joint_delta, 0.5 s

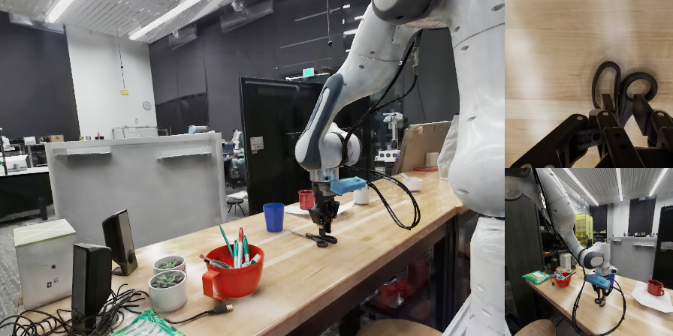R joints -9 8 -12 -139 4 148 -24, 457 -183 43, 0 0 -100, 3 100 0, 27. Camera -40 539 361, 75 -65 -12, -66 -75 -6

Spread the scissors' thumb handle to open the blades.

R502515504491511525493501
